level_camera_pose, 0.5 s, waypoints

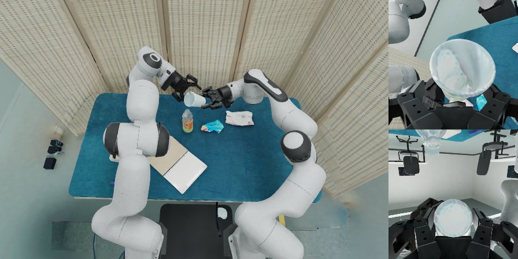R 44 931 697, -91 0 -41, 41 -1 -91, 56. L 9 894 701, 76 47 -44, -62 72 -30, 85. Camera 1228, 1 87 50, 100 -1 0
R511733424409500459541499409056 L502724425576547456438572470085

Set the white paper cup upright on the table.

L503725423574550455435570471085
